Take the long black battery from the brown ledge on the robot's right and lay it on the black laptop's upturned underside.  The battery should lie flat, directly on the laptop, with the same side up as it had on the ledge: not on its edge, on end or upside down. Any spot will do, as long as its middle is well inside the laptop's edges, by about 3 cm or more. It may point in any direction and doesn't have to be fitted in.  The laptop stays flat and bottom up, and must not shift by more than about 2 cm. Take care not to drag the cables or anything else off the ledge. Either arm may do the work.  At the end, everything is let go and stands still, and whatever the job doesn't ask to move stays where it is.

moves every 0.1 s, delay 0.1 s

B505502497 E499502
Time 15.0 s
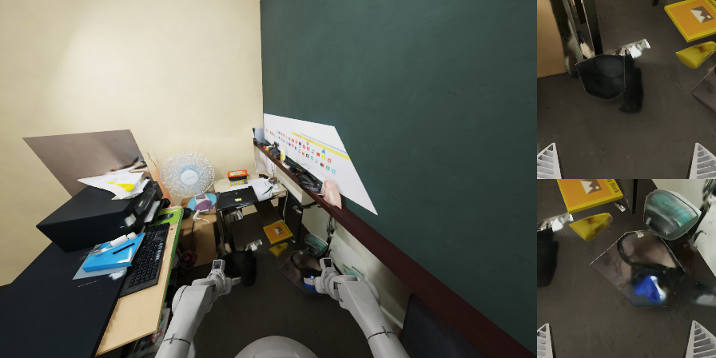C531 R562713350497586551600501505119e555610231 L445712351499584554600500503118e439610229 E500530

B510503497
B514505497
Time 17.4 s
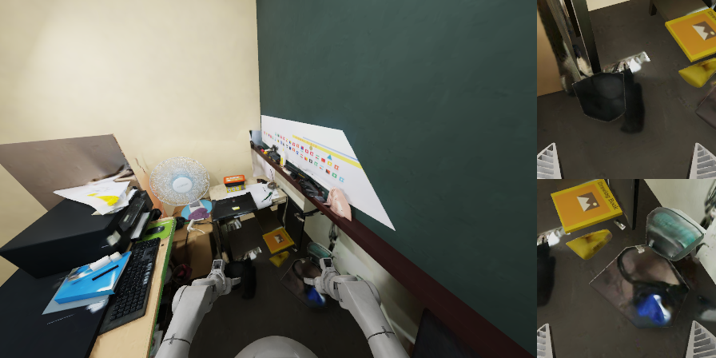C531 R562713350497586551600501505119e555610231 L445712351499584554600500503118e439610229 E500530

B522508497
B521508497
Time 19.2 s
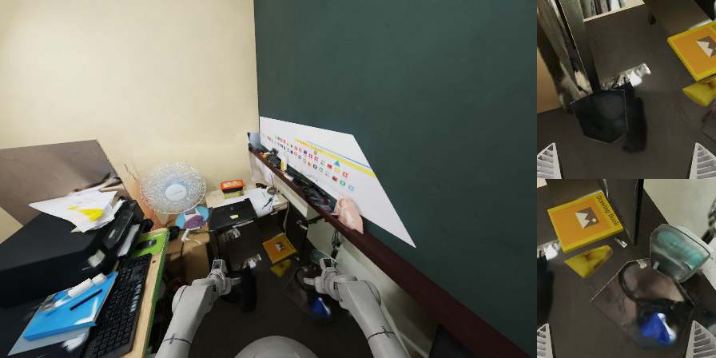C531 R562713350497586551600501505119e555610231 L445712351499584554600500503118e439610229 E500530

B521508497
B521508497
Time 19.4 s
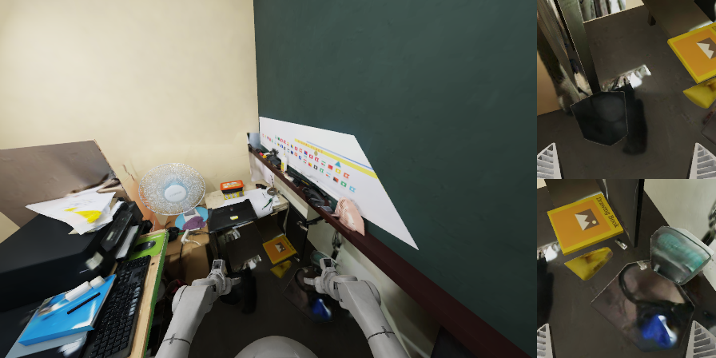C531 R562713350497586551600501505119e555610231 L445712351499584554600500503118e439610229 E500530

B522508497
B522508497
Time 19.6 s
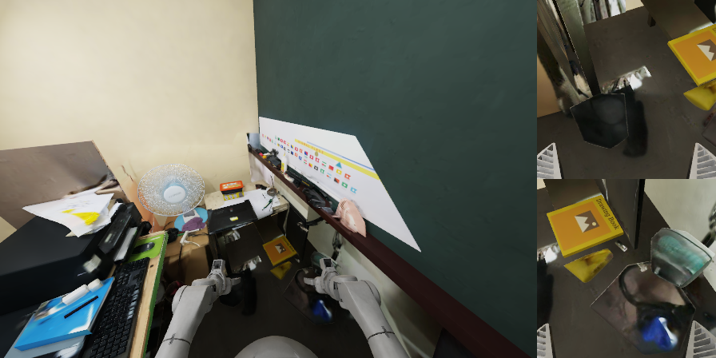C531 R562713350497586551600501505119e555610231 L445712351499584554600500503118e439610229 E500530

B522508497
B522508497
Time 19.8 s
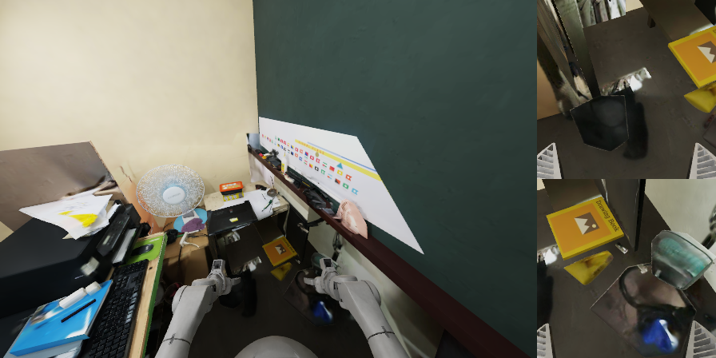C531 R562713350497586551600501505119e555610231 L445712351499584554600500503118e439610229 E500530

B521508497
B521508497
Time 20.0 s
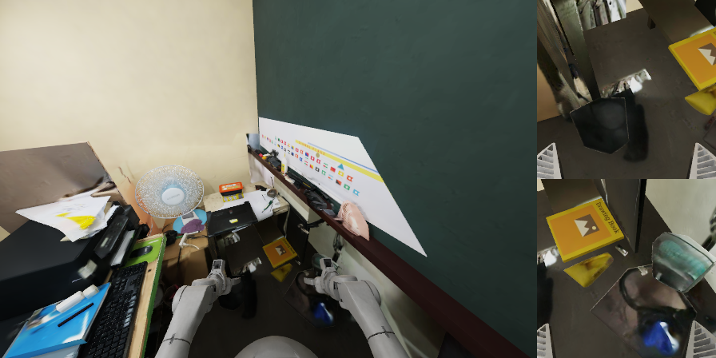C531 R562713350497586551600501505119e555610231 L445712351499584554600500503118e439610229 E500530

B521508496
B521508497
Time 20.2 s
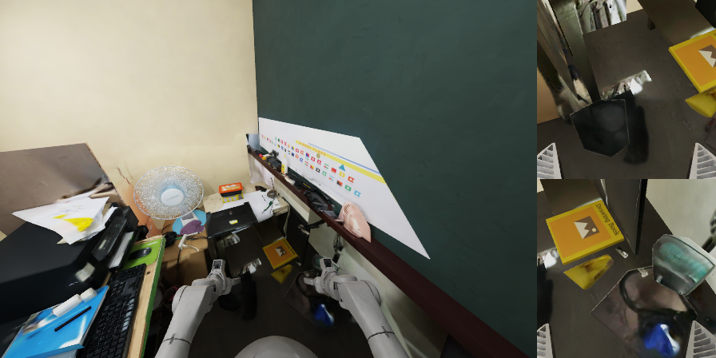C531 R562713350497586551600501505119e555610231 L445712351499584554600500503118e439610229 E500530

B521508497
B521508497
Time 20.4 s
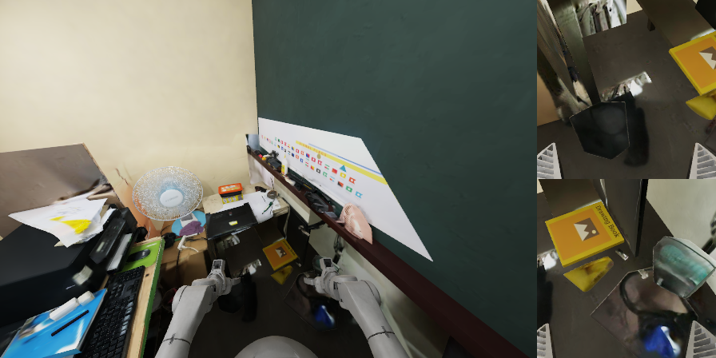C531 R562713350497586551600501505119e555610231 L445712351499584554600500503118e439610229 E500530

B521508497
B521508497
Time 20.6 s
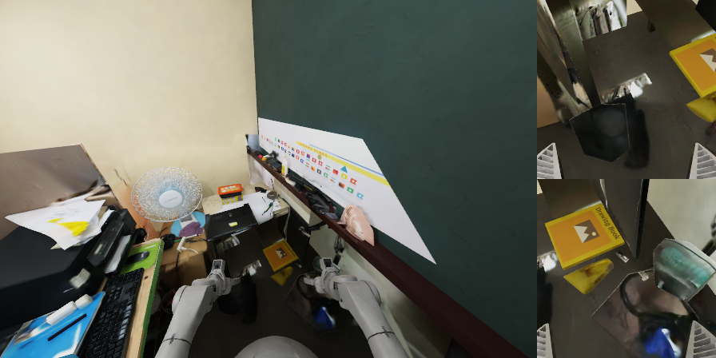C531 R562713350497586551600501505119e555610231 L445712351499584554600500503118e439610229 E500530

B521508497
B522508497
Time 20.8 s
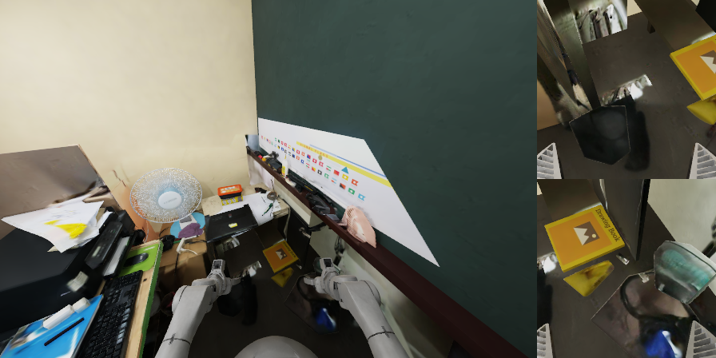C531 R562713350497586551600501505119e555610231 L445712351499584554600500503118e439610229 E500530

B522508497
B522508497
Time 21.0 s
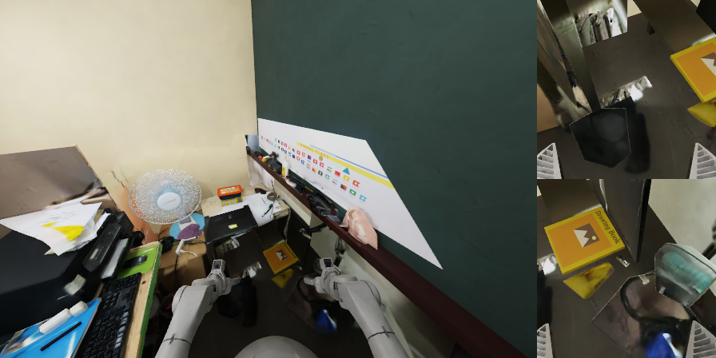C531 R562713350497586551600501505119e555610231 L445712351499584554600500503118e439610229 E500530

B521508497
B521508497
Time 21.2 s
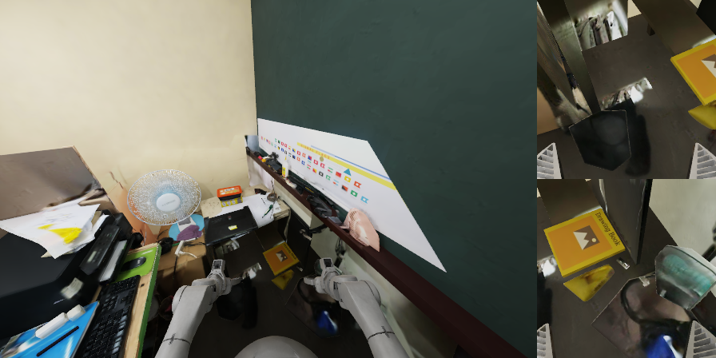C531 R562713350497586551600501505119e555610231 L445712351499584554600500503118e439610229 E500530

B521508496
B521508497
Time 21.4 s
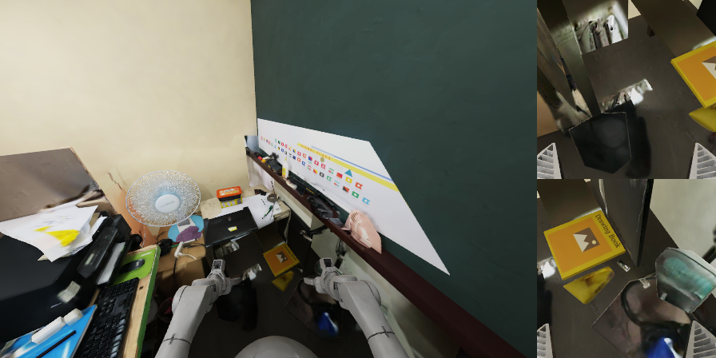C531 R562713350497586551600501505119e555610231 L445712351499584554600500503118e439610229 E500530

B521508497
B521508497
